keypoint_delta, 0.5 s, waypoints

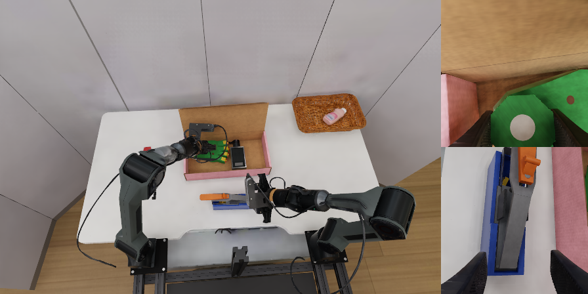R 89 938 309, -52 80 30, -9 -40 91, 53. L -120 991 548, 1 88 48, 100 0 -4, 46. Camera 1051, -2 88 48, 100 2 0

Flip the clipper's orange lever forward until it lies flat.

R543540526450465436450472484 L499502500454500501544500498
